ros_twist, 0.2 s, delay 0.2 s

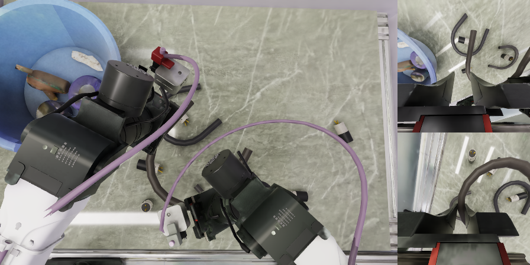R 204 -7 151, -25 51 -82, 93 35 -7, 20. L 370 116 206, 35 -22 -91, -53 -85 0, 43. Camera 307 29 701, 10 -3 -99, 2 -100 3

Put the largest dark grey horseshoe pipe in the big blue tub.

right_twist: {linear: {x: -0.001, y: 0.003, z: 0.004}, angular: {x: 0.00, y: 0.00, z: 0.00}}
right_gripper: {position: 0.000}
left_twist: {linear: {x: 0.000, y: 0.000, z: 0.000}, angular: {x: 0.00, y: -0.02, z: -0.01}}
left_gripper: {position: 0.042}
